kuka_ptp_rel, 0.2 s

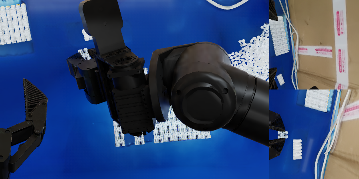R joints -16 -9 62 -87 -69 34 -63, 312 71 28, 41 9 -91, 21 -98 -1, 16. L joints 58 9 5 -144 5 27 -5, 274 226 200, 81 -13 -58, -16 -99 -1, 95. Camera 158 180 847, 10 -22 -97, -14 -97 21

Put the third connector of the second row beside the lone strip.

R: PTP_REL {A1 -0.22, A2 0.48, A3 0.50, A4 2.29, A5 1.00, A6 -1.10, A7 1.69}
R: GRIP(8.9)
